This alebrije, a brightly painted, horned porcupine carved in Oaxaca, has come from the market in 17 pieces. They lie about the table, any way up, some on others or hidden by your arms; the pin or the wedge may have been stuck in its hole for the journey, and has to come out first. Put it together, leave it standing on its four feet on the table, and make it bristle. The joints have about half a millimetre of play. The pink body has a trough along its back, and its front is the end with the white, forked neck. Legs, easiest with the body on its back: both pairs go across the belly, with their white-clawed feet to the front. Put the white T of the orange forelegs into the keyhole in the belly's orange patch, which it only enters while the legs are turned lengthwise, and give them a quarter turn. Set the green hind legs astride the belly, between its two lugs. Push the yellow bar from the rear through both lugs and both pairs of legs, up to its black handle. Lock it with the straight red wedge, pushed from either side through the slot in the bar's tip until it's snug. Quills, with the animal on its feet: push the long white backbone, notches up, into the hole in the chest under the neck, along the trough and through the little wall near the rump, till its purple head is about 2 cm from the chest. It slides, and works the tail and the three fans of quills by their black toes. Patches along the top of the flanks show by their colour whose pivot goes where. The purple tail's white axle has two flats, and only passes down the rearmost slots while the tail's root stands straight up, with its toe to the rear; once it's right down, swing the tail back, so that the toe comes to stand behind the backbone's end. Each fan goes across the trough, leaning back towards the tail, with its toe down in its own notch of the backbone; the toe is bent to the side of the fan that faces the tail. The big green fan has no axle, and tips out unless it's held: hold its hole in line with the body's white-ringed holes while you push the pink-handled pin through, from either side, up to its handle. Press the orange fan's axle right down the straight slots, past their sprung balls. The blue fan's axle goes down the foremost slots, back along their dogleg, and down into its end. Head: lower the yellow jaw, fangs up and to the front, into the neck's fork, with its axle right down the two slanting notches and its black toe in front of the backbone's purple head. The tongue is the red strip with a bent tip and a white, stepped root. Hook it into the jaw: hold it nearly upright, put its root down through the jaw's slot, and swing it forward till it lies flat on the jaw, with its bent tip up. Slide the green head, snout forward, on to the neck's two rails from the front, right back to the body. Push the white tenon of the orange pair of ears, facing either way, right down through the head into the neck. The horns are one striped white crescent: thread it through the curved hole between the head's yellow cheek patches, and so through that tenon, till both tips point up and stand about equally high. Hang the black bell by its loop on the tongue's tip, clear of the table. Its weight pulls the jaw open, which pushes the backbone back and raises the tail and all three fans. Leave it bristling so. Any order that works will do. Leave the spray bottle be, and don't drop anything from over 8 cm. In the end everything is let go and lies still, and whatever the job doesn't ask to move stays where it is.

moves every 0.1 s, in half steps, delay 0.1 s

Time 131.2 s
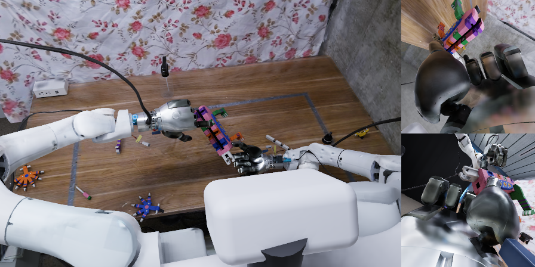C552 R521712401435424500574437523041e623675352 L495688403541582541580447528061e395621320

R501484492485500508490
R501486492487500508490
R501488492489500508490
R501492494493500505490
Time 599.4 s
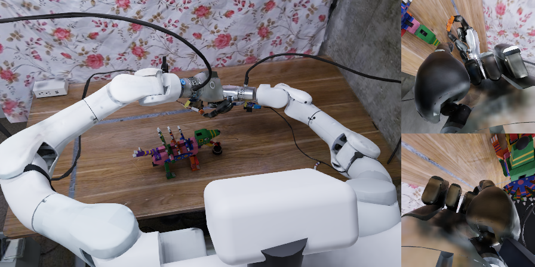C552 R500720446437569464559513420006e601675368 L502684427489588545583483553020e404640339

R502482486488504514498 L502496500
R500484488490504513498 L502496500
R500486490492502511498 L502496500
R501488492493502509498
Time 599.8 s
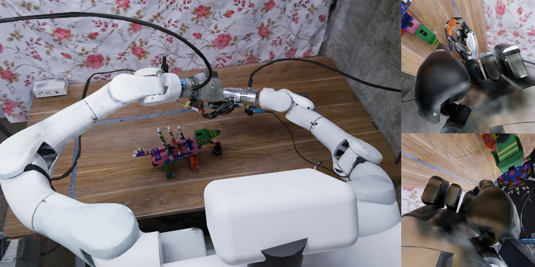C552 R500717442429558460556512418006e603678365 L502684427489588546583483553020e405640339

R503488494493502509498
R503492496495502505498
R503492496495502505498
R503488494495502507498
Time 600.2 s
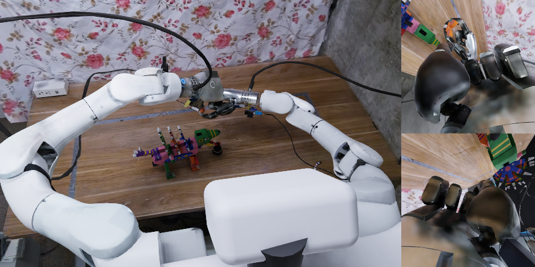C552 R499715441426553458555511417006e603679364 L502684427489588546584483552020e405640339

R503492496495502505498
R504498501
R504498503
R504498503
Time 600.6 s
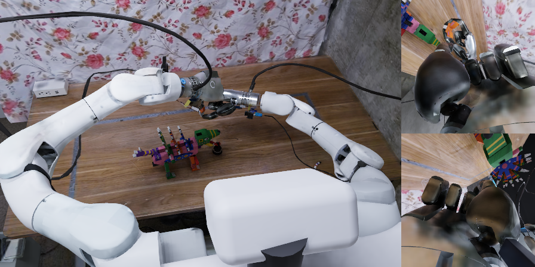C552 R499714440424549457554511417006e604680363 L502684427489588546584483552020e405640339

R504498503
R505498505
R505498505
R505498505
R503498505
R503498505
R503498505
R503496505
R505498505
R504498503
R504498503
R504498503
R504498503
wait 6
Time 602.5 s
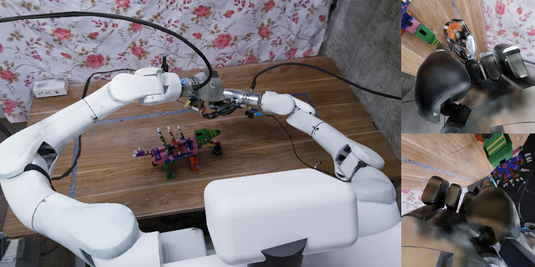C552 R500713440424549457554511416006e604680363 L502684427489588546584483552020e405640339

hold
L499510504
L498520510502498500500
L495540519502496500500
L497552522502494500500
L495552517
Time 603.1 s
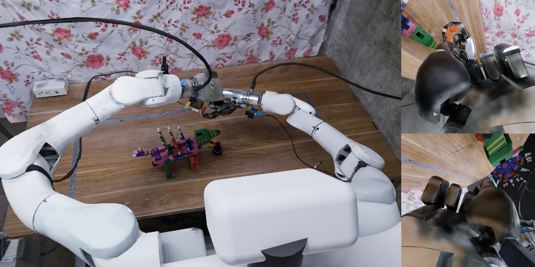C552 R500713440424549458554511416006e604680363 L502687430488587548583482553020e405641339

L498542512
L496534512
L496530510
L499526506500498500500
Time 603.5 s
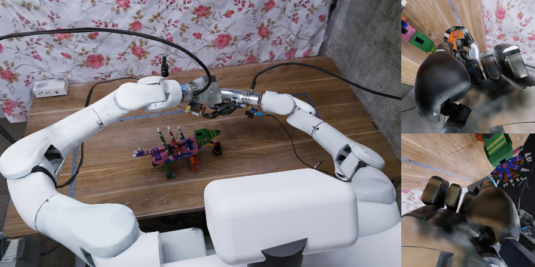C552 R500713440424549458554511416006e604680363 L501693434488587548582482554020e406645340

L499520504
L499520504
L497520506
L497520506
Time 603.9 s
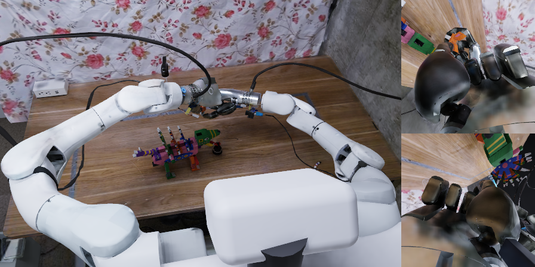C552 R500713440424549458554511416006e604680363 L501696435488587548582481554020e407646340

L497516504
L500514502
L500510500498498502479e504514501
L500508498498500502479
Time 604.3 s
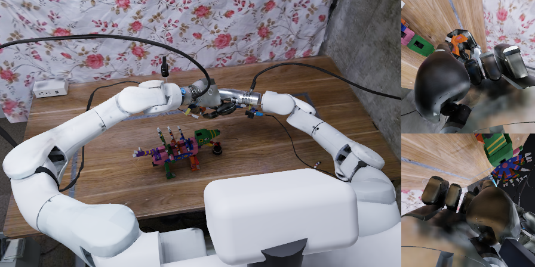C552 R500713440424549458554511416006e604680363 L501698436487587548582482555014e407647341

L502506498
L500506498
L500506498
L500504498
